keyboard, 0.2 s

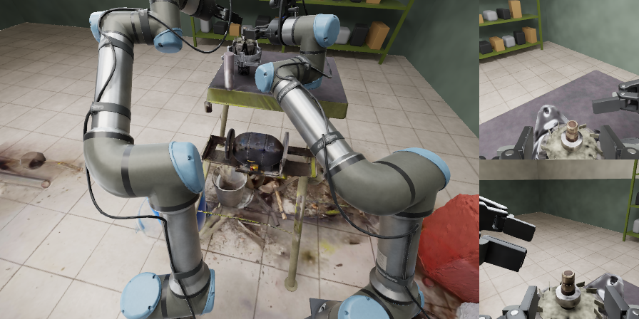R 51 239 866, -61 21 76, 78 0 63, 64. L -16 203 870, 70 38 61, 65 1 -76, 64. Camera 1331, 2 73 68, 100 -2 0

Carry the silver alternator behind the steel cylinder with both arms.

R> d3 r2 s5 L> a4 r2 s4
